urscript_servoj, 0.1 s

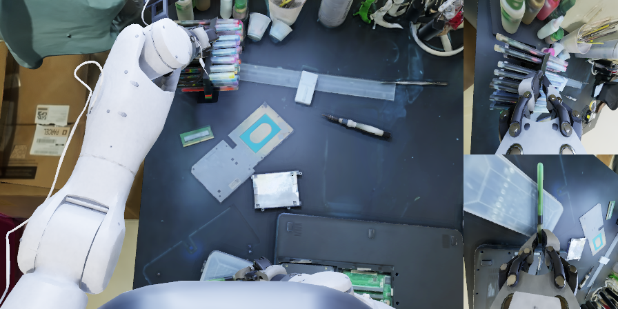R joints -75 -45 32 -127 -87 -35 52, 226 -32 63, 21 48 -85, 91 21 35, 7. L joints 25 -98 -78 -30 51 20 -45, 683 59 138, 55 -30 -78, 21 -85 48, 0. Camera 185 -5 1017, 28 1 -96, 4 -100 0
servoj([-1.3108, -0.7858, 0.5654, -2.2122, -1.5206, -0.6134, 0.9088]) # right
rq_move(240) # right
servoj([0.4416, -1.7169, -1.3689, -0.5269, 0.8819, 0.3541, -0.7780]) # left
rq_move(255) # left

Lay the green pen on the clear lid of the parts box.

servoj([-1.2952, -0.7798, 0.5432, -2.2076, -1.5178, -0.5966, 0.9045]) # right
rq_move(255) # right
